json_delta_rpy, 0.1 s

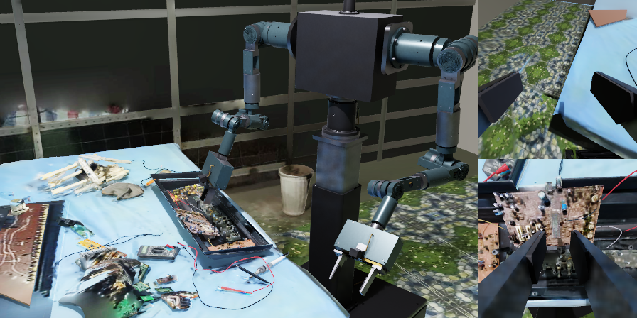R 483 -254 113, 35 -16 -92, -42 -91 0, 26. L 603 412 129, 75 2 -66, 1 -100 -2, 80. Base. Camera 1614 1008 880, -67 -65 -34, -70 72 0

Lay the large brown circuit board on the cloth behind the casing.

{"right": {"position": {"x": 3.1, "y": 1.1, "z": -3.8}, "rotation": {"roll": 0.1, "pitch": -0.4, "yaw": 0.2}}}
